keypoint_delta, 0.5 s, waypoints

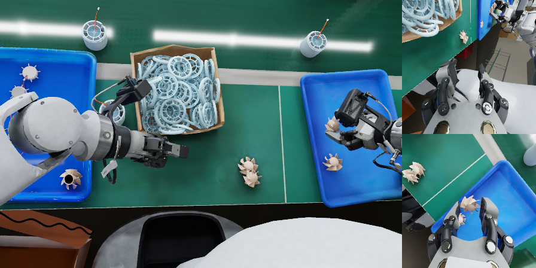R 465 774 189, -46 84 30, 56 1 83, 44. L 78 689 102, 84 54 -4, 54 -84 -3, 45. Camera 863, 18 96 20, 98 -19 0

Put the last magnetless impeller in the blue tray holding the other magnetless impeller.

R525527511534505538486504464 L500500500502496500497504500
